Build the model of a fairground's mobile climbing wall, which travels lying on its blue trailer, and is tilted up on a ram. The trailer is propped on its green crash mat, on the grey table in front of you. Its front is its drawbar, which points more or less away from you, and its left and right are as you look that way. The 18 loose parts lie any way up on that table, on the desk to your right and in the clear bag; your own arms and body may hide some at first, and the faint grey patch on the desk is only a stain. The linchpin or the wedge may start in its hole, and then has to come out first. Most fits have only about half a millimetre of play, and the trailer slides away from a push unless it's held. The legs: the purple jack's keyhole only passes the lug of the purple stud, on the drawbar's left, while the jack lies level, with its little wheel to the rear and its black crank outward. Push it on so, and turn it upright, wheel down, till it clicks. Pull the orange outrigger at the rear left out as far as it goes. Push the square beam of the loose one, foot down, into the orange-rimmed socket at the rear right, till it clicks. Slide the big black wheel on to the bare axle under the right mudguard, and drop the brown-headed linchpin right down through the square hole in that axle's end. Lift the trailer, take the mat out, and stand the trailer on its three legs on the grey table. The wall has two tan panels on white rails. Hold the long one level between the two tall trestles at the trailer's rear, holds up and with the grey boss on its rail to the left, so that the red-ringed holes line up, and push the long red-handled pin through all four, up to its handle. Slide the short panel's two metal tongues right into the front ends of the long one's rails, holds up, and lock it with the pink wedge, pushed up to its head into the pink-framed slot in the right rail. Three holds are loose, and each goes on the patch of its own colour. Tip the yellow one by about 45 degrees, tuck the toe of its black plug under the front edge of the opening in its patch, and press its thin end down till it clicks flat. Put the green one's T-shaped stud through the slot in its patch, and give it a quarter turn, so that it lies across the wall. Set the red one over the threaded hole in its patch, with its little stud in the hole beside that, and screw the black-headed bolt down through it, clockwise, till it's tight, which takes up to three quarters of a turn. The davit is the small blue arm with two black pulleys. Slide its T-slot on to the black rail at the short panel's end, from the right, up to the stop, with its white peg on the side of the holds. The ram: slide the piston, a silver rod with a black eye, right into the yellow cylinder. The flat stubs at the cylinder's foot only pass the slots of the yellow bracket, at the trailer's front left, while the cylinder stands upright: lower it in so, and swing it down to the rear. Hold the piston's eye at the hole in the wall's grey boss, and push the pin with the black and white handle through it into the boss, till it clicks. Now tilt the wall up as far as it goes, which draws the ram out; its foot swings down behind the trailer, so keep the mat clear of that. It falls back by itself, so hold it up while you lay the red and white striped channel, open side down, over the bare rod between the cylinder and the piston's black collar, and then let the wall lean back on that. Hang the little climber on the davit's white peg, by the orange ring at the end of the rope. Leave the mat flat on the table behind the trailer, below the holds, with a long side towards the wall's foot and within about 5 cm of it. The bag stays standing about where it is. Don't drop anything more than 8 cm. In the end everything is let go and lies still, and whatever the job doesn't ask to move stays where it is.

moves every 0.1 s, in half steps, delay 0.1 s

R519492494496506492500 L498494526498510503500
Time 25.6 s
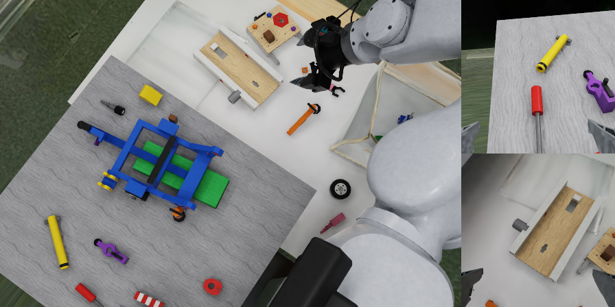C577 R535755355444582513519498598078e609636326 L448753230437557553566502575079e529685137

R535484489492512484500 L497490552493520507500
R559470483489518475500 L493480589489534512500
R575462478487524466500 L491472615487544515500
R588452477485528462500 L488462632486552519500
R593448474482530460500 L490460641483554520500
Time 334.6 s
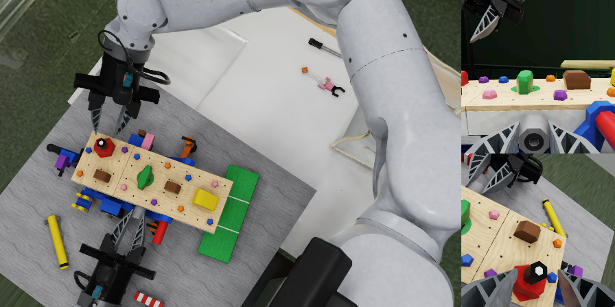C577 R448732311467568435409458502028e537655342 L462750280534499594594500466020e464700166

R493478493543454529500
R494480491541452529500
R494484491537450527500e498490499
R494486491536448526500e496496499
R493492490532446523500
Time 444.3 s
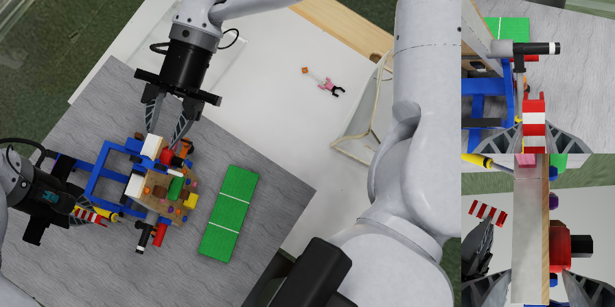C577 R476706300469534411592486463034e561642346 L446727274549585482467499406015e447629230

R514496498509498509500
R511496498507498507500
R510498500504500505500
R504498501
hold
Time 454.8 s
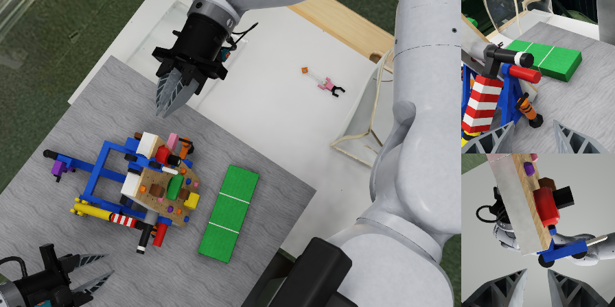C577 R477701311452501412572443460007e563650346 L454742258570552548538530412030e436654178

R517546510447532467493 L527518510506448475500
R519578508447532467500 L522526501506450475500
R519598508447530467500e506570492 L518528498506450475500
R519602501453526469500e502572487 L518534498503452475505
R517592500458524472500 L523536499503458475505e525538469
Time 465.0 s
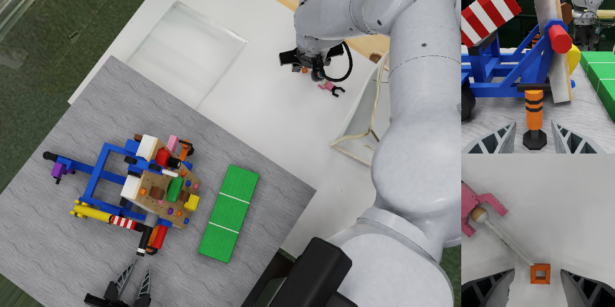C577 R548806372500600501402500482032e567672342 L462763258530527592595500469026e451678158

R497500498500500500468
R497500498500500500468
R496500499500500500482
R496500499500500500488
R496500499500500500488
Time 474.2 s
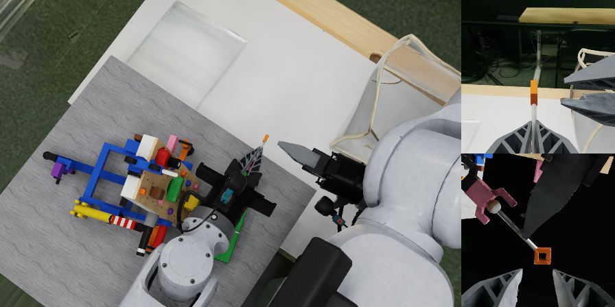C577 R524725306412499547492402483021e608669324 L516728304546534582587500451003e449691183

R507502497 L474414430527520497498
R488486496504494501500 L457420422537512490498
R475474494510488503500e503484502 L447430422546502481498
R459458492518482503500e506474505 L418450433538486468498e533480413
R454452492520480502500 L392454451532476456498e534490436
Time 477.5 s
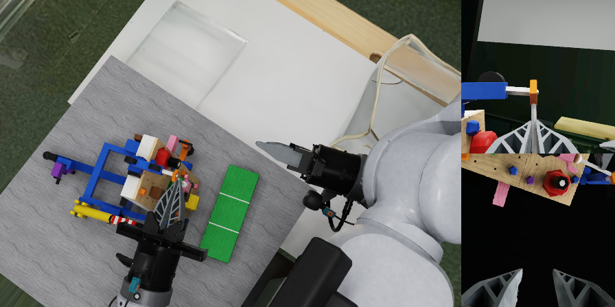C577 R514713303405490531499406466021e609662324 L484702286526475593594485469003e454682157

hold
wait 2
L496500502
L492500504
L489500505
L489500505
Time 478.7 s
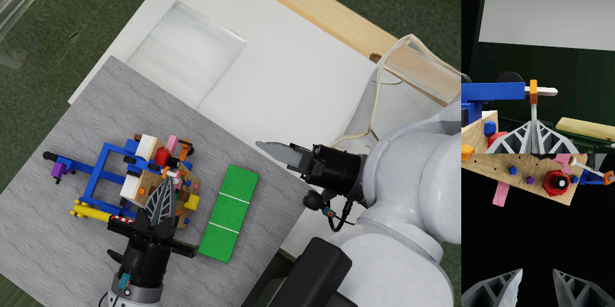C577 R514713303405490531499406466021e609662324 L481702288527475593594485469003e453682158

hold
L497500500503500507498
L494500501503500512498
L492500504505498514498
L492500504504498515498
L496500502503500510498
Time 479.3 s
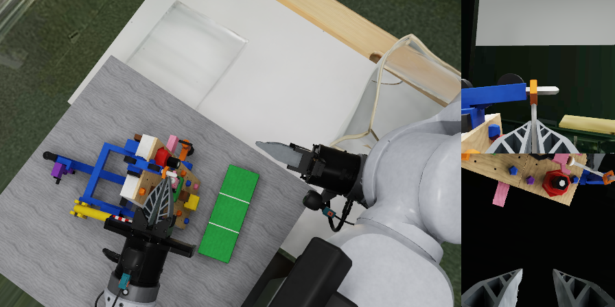C577 R514713303405490531499406466021e609662324 L480702288529475592595495469003e453682159

hold
hold
hold
hold
L500500500500500500514
L500500500500500500510
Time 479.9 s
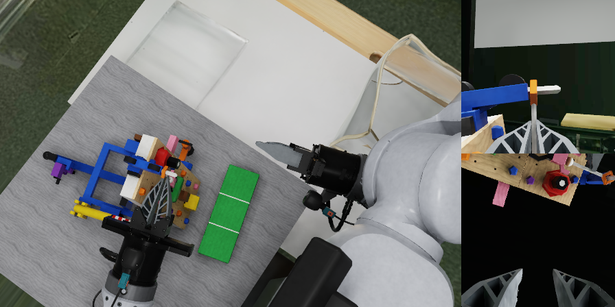C577 R514713303405490531499406466021e609662324 L480702288529475592595497469006e452682159

L500500500500500500506
hold
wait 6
L495504486
L491508471
L484516451
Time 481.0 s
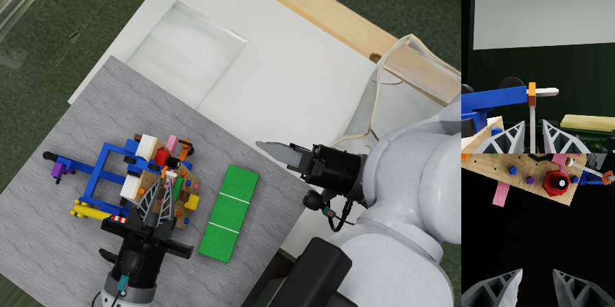C577 R514713303405490531499406466021e609662324 L480702286530474592595497469013e453681158

L480520439
L476512428
L474504424
L479498438e522466456
L487498453e522476466
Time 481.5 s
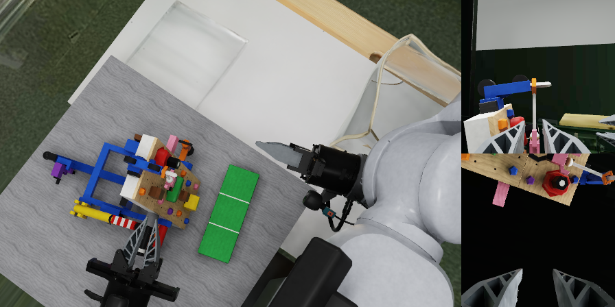C577 R514713303405490531499406466021e609662324 L474703270530474592595497469013e455673149

L493498475
L497502490
hold
hold
R504514495491496496504
R507528490480492490500
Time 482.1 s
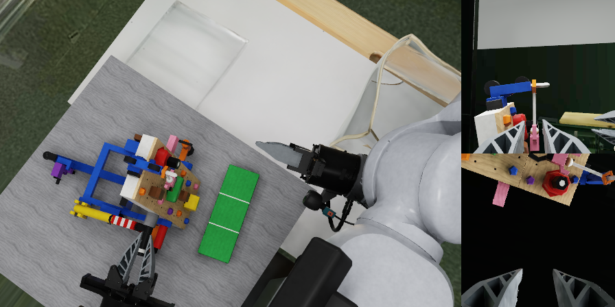C577 R514714303405491530499405467022e609661325 L473703266529475592595497469013e457670145

R513548485468486482513
R515560479462482477511
R518568476457480474517
R520574475453478473512
R522576476453476473518
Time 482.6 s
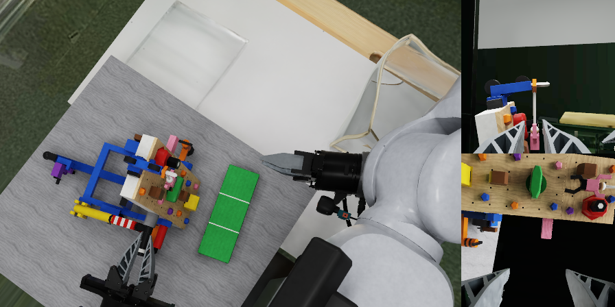C577 R517728298402516515484401500043e604656330 L473703266529475592595497469013e458670145

R521576478454478472513
R516574482454478472518
R515570483454476472512
R504562495458476470515
R492554501459476465510
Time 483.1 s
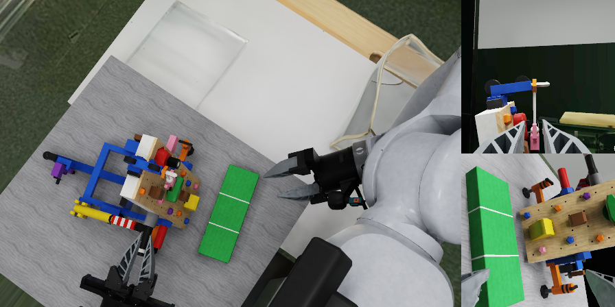C577 R522749290413544477451422540073e599652334 L473703266529475592595497469013e458670145

R477538511465478470505
R473528517469478471500
R466522520471478469500
R461518523476482472500
R460504521483490485500
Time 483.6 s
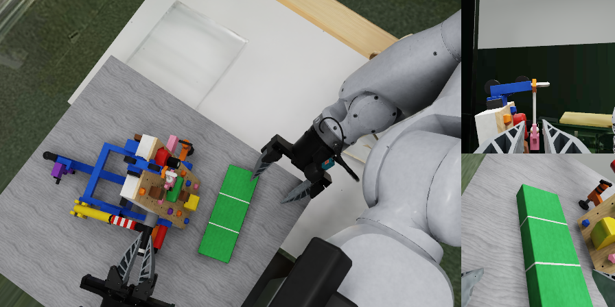C577 R520758291437556447423455545078e600656333 L473703266529475592595497469013e458670145

R459504520483492485500
R471504513485490487500
R455504517480486483500
R458512517473482473500
R442508522473482473500
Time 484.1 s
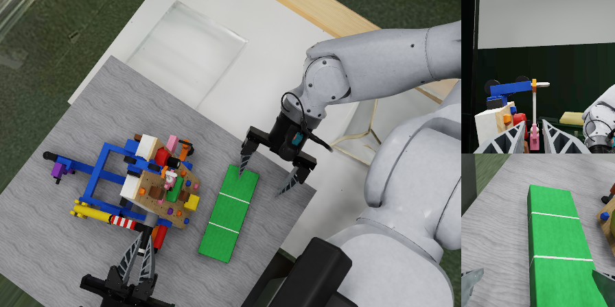C577 R516761293458556429410481539078e601673327 L473703266529475592595497469013e458670145

R443504518480488483500
R455502512484492488500
R476502505490496493500
R482500502e485502507
R494500498e495494506
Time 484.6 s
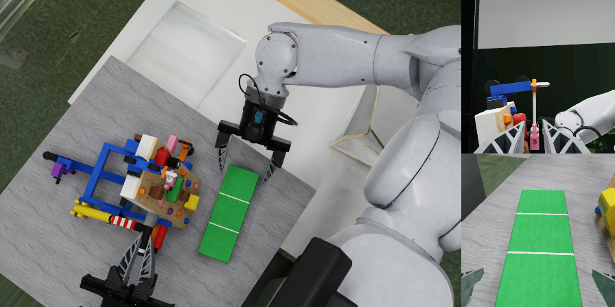C577 R508762296472550418405499532078e587690326 L473703266529475592595497469013e458670145

hold
hold
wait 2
R498506496
R497514490
R494524478
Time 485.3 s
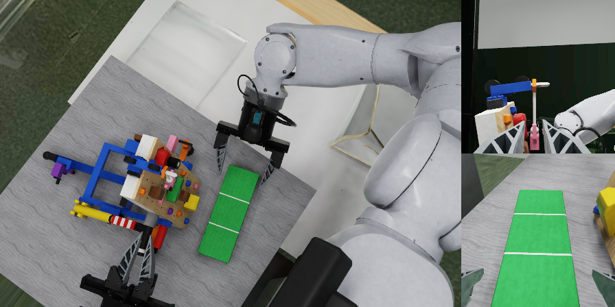C577 R508764296472551418405499532078e586690326 L473703266529475592595497469013e458670145

R491530471500502500500
R491528469e492512494
R495526469e494510495
R494516478
R493508483
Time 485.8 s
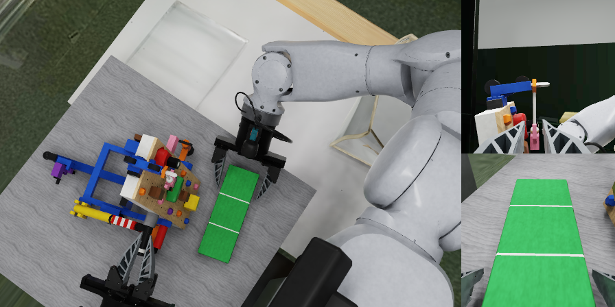C577 R506770290472551419405499533078e585693325 L473703266529475592595497469013e458670145

R495506489
R497504490
R497502493
R499502494
R500502497500500500460
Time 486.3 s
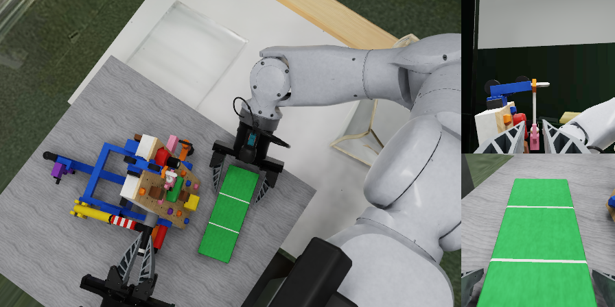C577 R505771289471551419405499533078e584694324 L473703266529475592595497469013e458670145

R500500497500500500460
R501500496500500500460
R501500496500500500460
R501500498500500500460
R501502498500500500460
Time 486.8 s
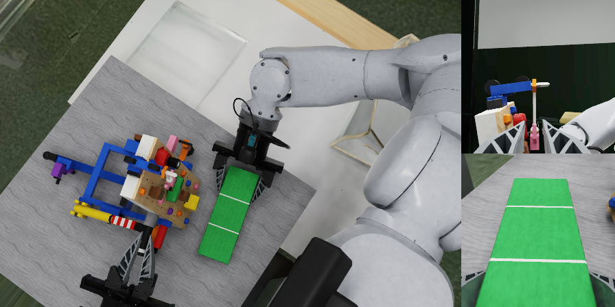C577 R505771288471551419406499533064e584694324 L473703266529475592595497469013e458670145

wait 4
R494496498
R488490499
R486490499
R486494499
R488496499
R490498500
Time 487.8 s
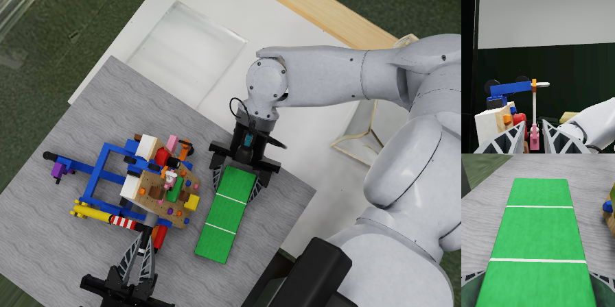C577 R503770288471551419406499533064e583694324 L473703266529475592595497469013e458670145

R490498500
R491498499
R493498500
R493498500
R491498499
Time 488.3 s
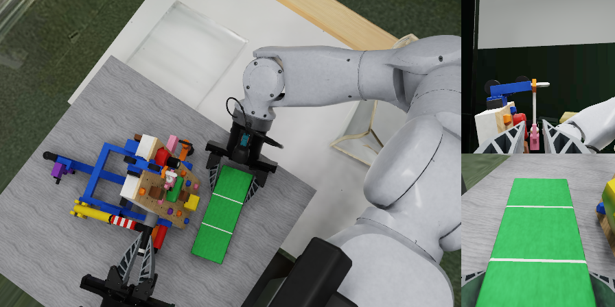C577 R502770288471551419406499533064e582695324 L473703266529475592595497469013e458670145

R494498498
R496502499
R497504500
R496504499
R496504499
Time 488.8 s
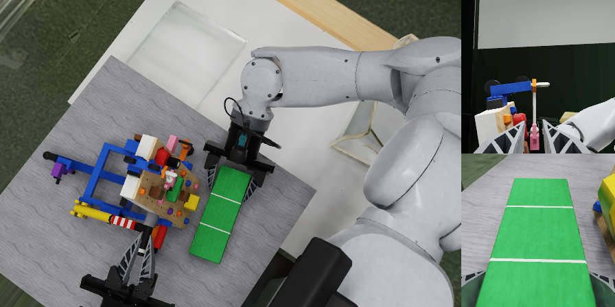C577 R501770288471551419406499533064e582695324 L473703266529475592595497469013e458670145

R496502499
hold
hold
hold
hold
R498500499500500500514
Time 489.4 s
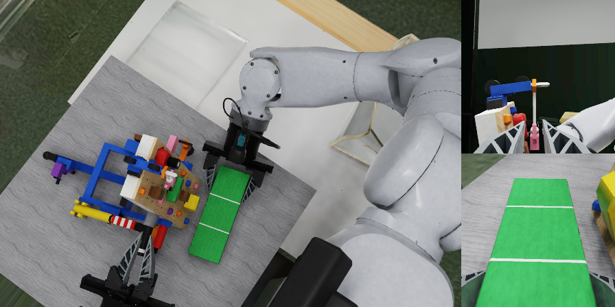C577 R500771288471551419406499533064e581696324 L473703266529475592595497469013e458670145

R498500499500500500514
R498500499500500500512
hold
hold
hold
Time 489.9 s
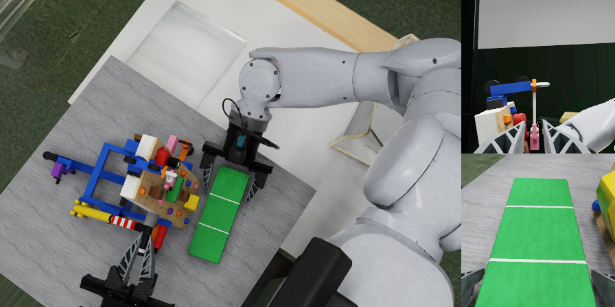C577 R500771288471551419406499533076e581696324 L473703266529475592595497469013e458670145

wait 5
R505494511
R508486520
R513476537
R516468546
R516458549
R516448543
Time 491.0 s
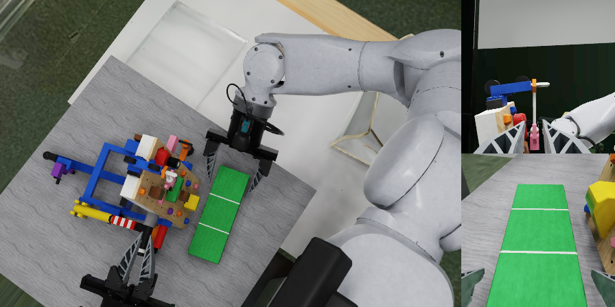C577 R503765294471550418406499533076e583692326 L473703266529475592595497469013e458670145

R511456533e513456527
R510468524e508462523
R508484516
R504494508
R504500501
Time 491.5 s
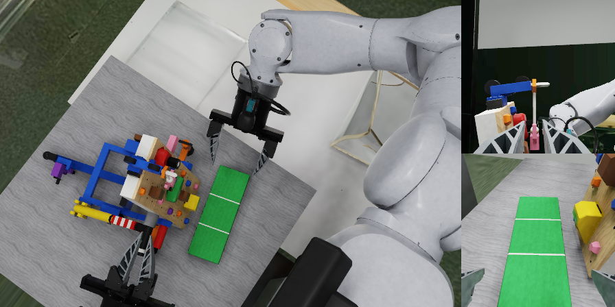C577 R504757300471551419406499533076e585685330 L473703266529475592595497469013e458670145

hold
hold
hold
hold
hold
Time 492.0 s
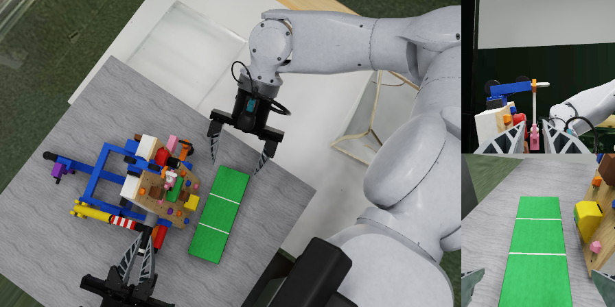C577 R504757300471551419406499533076e585685331 L473703266529475592595497469013e458670145

hold
hold
hold
hold
hold
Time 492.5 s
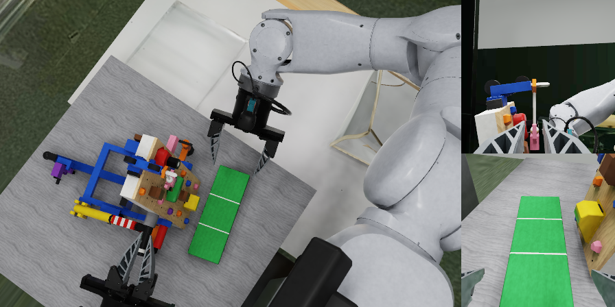C577 R505757300471551419406499533076e585685331 L473703266529475592595497469013e458670145

hold
hold
hold
hold
hold
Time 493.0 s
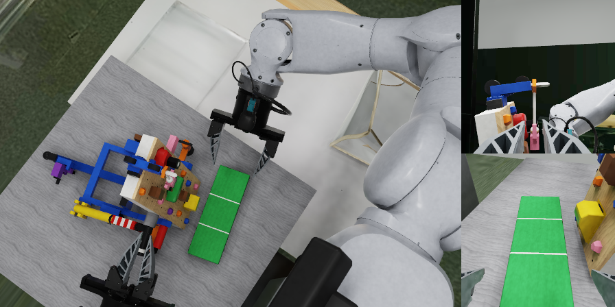C577 R505757300471551419406499533076e585685331 L473703266529475592595497469013e458670145

done
